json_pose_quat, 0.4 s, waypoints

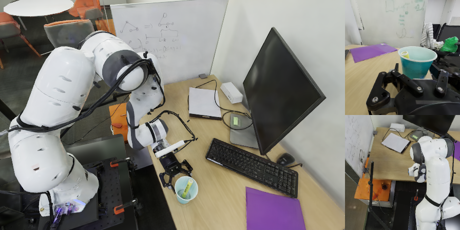R 422 -135 80, 23 -96 -13, -97 -24 2, 88. Camera 265 -341 821, 24 62 -74, 95 -31 4
{"arm": {"position": [0.422, -0.135, 0.080], "rotation": [0.412, 0.595, -0.461, 0.514], "gripper": 0.088}}

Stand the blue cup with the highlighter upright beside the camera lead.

{"arm": {"position": [0.419, -0.151, 0.070], "rotation": [0.399, 0.601, -0.474, 0.504]}}
